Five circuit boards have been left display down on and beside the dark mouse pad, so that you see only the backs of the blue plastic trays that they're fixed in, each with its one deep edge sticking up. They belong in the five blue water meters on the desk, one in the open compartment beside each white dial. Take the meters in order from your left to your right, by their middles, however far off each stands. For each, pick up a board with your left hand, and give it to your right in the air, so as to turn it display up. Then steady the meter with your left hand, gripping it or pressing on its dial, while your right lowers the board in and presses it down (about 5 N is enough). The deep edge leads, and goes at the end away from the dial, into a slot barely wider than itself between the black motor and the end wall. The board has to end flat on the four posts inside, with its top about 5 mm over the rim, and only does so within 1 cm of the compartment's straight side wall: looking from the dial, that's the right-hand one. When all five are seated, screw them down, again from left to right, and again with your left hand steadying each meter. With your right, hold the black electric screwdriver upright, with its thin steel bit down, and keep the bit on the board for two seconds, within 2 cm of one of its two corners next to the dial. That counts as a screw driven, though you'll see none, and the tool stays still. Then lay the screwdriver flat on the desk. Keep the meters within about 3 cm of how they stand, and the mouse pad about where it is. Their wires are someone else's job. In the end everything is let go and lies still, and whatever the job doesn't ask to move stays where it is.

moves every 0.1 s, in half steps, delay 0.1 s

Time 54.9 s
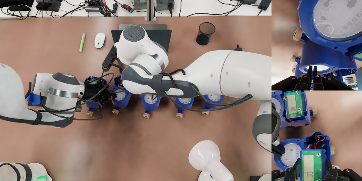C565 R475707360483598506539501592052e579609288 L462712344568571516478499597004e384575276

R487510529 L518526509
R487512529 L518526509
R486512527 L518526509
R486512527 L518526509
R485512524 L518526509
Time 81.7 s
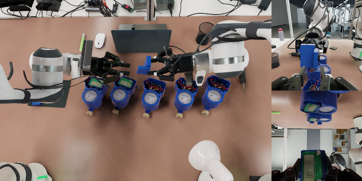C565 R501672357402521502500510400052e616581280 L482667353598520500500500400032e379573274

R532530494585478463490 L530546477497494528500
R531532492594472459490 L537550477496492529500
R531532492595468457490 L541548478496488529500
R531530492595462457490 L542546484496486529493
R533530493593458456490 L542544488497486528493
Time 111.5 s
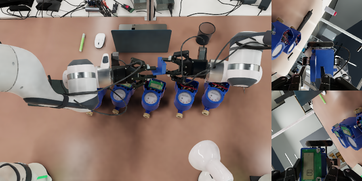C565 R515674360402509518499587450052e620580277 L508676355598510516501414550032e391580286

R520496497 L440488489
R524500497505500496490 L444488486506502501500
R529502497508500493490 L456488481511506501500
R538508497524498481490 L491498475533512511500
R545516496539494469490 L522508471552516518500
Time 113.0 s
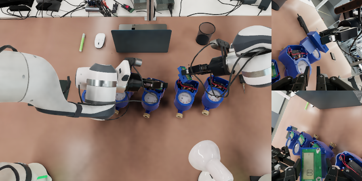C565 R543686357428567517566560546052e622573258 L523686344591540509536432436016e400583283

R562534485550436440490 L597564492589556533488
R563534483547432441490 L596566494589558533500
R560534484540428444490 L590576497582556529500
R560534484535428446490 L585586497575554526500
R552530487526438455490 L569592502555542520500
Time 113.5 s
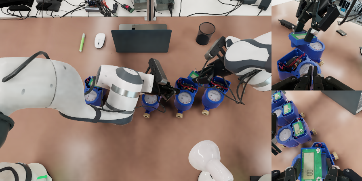C565 R556692355453587513551515585052e622572255 L536694339584554504516482403004e411590284

R543524491520448463490 L553596507540532514500
R530516495512466477490 L538584513524520510496
R519510499507478488490 L528570515515512506514
R512506499503488495490 L524554515512508504500
R509504500500492496490 L521542511508506502500
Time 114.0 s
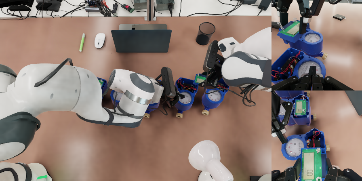C565 R560695354464593512533501594052e622572254 L541705339582558502506496400007e419596286

R507504499 L520534506506506501491
R505504498 L518530505506504501486
R504504497 L516530504504504500487
R502502496 L516530504
L516530504
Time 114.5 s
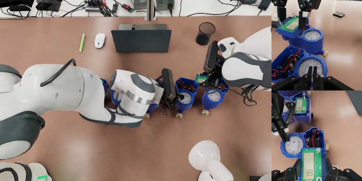C565 R561695354465593512531499595052e622572254 L541708339581558502504498400004e420598287

L516530504
L516530504
L516530504
L516530504
L516530504
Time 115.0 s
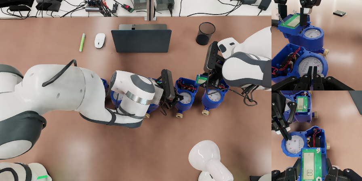C565 R561696353466593511531500595052e622572254 L540710339581559503505498400004e420599288

L516530504
L517530502
L517528502
L517528502
L517528502
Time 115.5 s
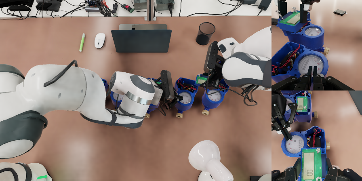C565 R561696353466593511531500595052e622572254 L540711339581559503505498400004e421599288

L517528502
L517528502
L517528502
L515528501
L509528500
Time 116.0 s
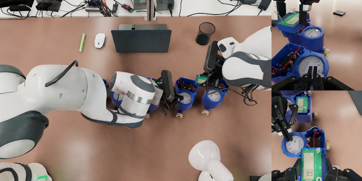C565 R561695353465593511530500595052e622572254 L541711340582558503504499400004e421600288

L505528498
L502528496
L497528496
L496528495
L496528495
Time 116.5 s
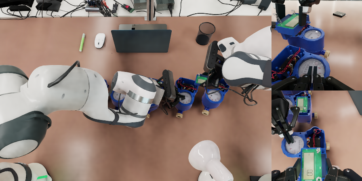C565 R561695353465593511530500595052e622572255 L543711340582557502503500400004e422601288

L496528495
R496504503 L496528495
R492506503 L496528495
R471516507 L496528495
R451526511 L496528495
R433536517 L494528495
R421544522499502502490 L494528495
R432542521 L494528495
R447536519 L494528495
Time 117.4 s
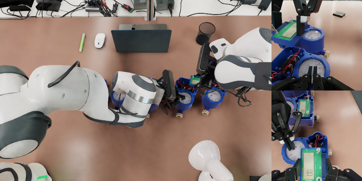C565 R553699354466593510528500596052e621574260 L543711340582557502503500400004e422601288

R467536516 L494528495
R477538513 L494528495
R484542510 L494528495
R485546508 L494528495
R485538510 L494528495
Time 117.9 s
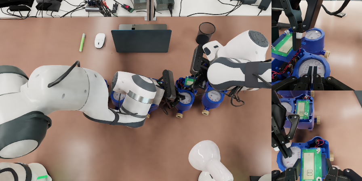C565 R551704355465593509528501596052e619575267 L543711340582557502503500400004e422601288

R487528511 L494528495
R488518514 L494528495
R491512518 L494528495
R492510519 L494528495
R496510520 L494528495
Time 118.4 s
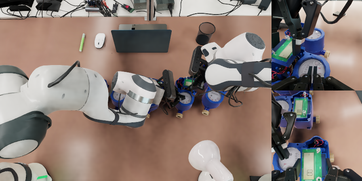C565 R550706356465593509528501596052e619576269 L543711340582557503503500400004e422601288

R496512520 L494528495
R498514521 L494528495
R496514520 L494528495
R497514519 L494528495
R494516515 L494528495
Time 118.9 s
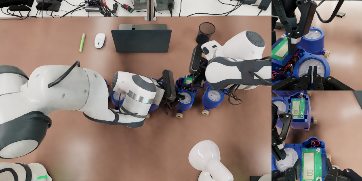C565 R551706359465593510528501596052e619577270 L543711340582557503503500400004e422601288

R493518512 L494528495
R493526514 L494528495
R490534515 L494528495
R490534515 L494528495
R491536513 L494528495
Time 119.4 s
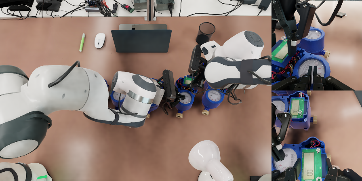C565 R550708359465593509528501596052e619578272 L543711340582557502503500400004e422601288

R490536511 L492528494
R490534511 L491528495
R490528511 L491528495
R488524505 L491528495
R488522501 L491528495
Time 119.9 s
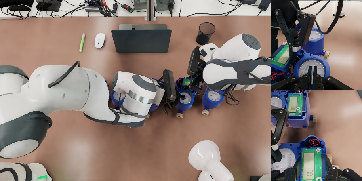C565 R550712359465593509529502596052e619579275 L543711340583556502503500400004e422601288

R491518500 L491528495
R495516497 L491528495
R496514498 L491528495
R496514498 L491528495
R496516498 L491528495
R496516498 L491528495
R496516498 L491528495
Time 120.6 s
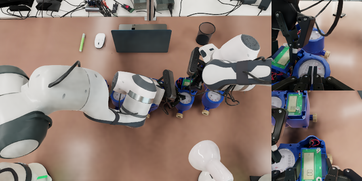C565 R550712359465593509529502596052e618579276 L543711340583556502503500400004e422601288

R496514498 L491528495
R497512496 L491528495499500506496
R499506497 L489528494499500506514
R500502496 L489528494499500506500
R500502496 L491528491499500506500
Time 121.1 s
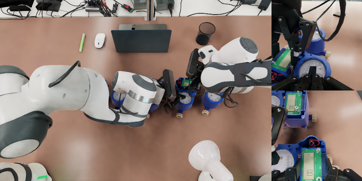C565 R549714359465593511529500596052e618580277 L543711341583556502503500400007e422601288

R500502496 L487528495499500506491
R500502496 L485528499499500506486
R500502496 L485528499499500506486
R502502496 L487528491499500506500
R502502496 L487528491499500506500
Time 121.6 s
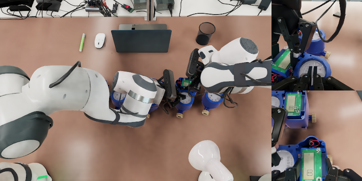C565 R549714359465593511530500595052e618580277 L544711341583556503503500400004e422601288

R502502496 L487528491499500506500
R502496496498498499514 L487528491499500506496
R502490496 L487528491499500506514
R502482496 L487528491499500506500
R504472497 L487528491499500506500
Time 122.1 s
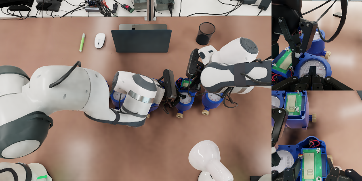C565 R549714359465593510530501596067e618580276 L544711340583556502503500400013e423601288

R503472499501500498491 L485528494499500506491
R504470502501500498492 L482528500499498506486
R504472502501500498492 L482528500499498506486
R504474502 L486528493499500506500
R504476502 L485528490499500506500
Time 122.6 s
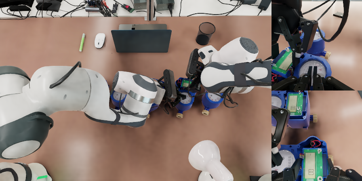C565 R549713358465593510529501596058e618579276 L544711341583556503503500400004e423601288

R504476502 L485528490499500506500
R504478502 L485528490499500506496
R502484501 L485528490499500506514
R502492501 L485528490499500506500
L485528490497500505500
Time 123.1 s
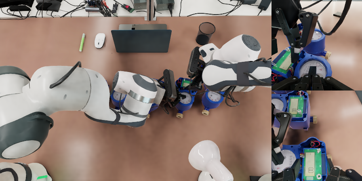C565 R549710359465593510529500596058e618578274 L544711340583556502503500400013e423601288

R501506498 L483528493499500506491
R501508498 L483528498499498506486
R501508498 L483528498499498506486
R500506500 L483522493497500505500
R499506502 L483522493497500505500
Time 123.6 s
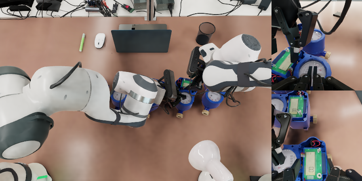C565 R550710358466593510529500596058e618578273 L544711341583556503503500400004e423602288

R498504504 L483522493497500505500
R498504504 L483522493497500505496
R498504504 L483522493497500505514
R498504504 L483522493497500505500
R498504504 L484522492497500505500
R498502504 L482522495498500508491
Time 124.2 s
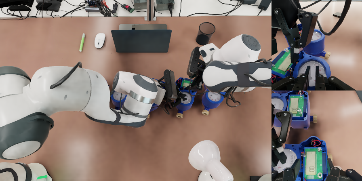C565 R550710358466593510529501596058e618578273 L544711340583556502503500400018e423602288

R498502504 L481522497498498508486
R497500505 L481522497498498508486
R498498504 L484522492497500505500
R498498504 L485522490497500505500
L485522490497500505500
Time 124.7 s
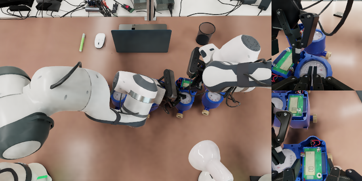C565 R550710358466593510530500596058e618578274 L544711341583556503503501400004e423602288

L485522490497500505496
L485522490497500505514
L485522490497500505500
L484522487497500505500
L483522493496500507491
L482522495496500507486
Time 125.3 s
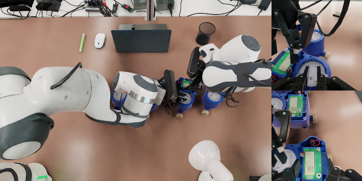C565 R550710358466593510530500596058e618578274 L544711341583556503503501400018e423602288

L482522495496500507487
L482518491496500507500
L483518489496500507500
L483518489496500507500
L483518489496500507496
L483518489496500507514
L483518489496500507500
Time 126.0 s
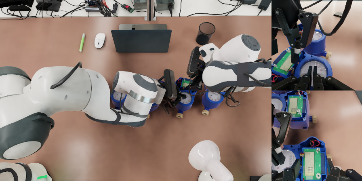C565 R550710359466593511530500596058e618578274 L544711342583556503503501400001e423602288

L483518489496500507500
L481518492496500507491
L480518494496500507486
L480518494496500507486
L482514491496500507500
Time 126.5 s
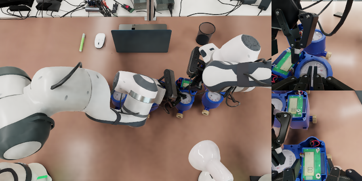C565 R550710359466593511530500596058e618578274 L544711342583556503503501400004e423602288

L482514491496500507500
L482514491496500507500
R498502499500500500477 L482514491496500507500
R500506500500500500477 L482514491496500507496
R500512500500500500460 L482514491496500507514
R500518500500500500470 L482514491496500507500
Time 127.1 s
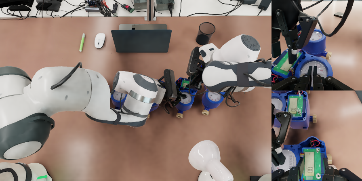C565 R550711359466593510530500596038e618578274 L544711342583556503503501400003e423602288

R499516502500500500477 L483514489496500507500
R499518502502500501490 L481514492496500507491
R499524497 L480514494496500507486
R500528496 L480514494497500505487
R500530496 L483514489497502505500
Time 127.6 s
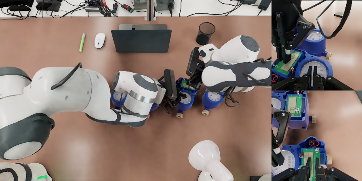C565 R549711359466593511530500595012e618579275 L544711342582556503504501400004e423602288

R500532496 L484514487497502505500
R501532494 L484514487497502505500
R501530494 L482514486497502505496
R502530492 L483516484497502505514
R502530492 L483516484497502505500
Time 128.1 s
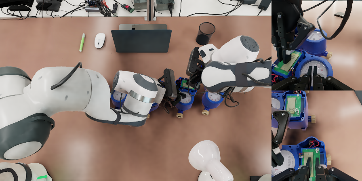C565 R549712359466593511530500595012e618579275 L544711342582556504504501400001e423602288

R502530492 L483516484497502505500
R502530492 L484516483497502505491
R502530492 L486516479497502505486
R502530492 L486516479497502505486
R503530490 L483516489497502505500
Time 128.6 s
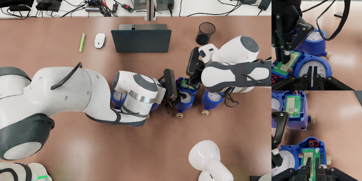C565 R549712360465593512530499595012e618579275 L544711342583556503504500400004e423602288

R503530490 L483516489497502505500
R503530490 L483516489497502505500
R503522490 L482510491497502505496
R503514490 L482502491497502505514
R514482487 L482474491497502505500
R525452482 L483446489497502505500
R551424472 L469420490496500507491
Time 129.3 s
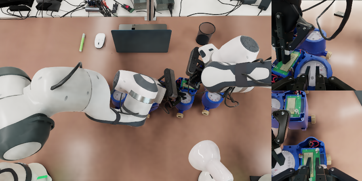C565 R549711359465593511530500595012e619578273 L544711342581558502503500400019e422600287

R577400466 L458394494495496506486
R580404463 L418392502489490508486
R578420460 L381398507483486511500
R557452460503500499513 L334418515476480515509
R538476466501500498513 L304432521472476519510
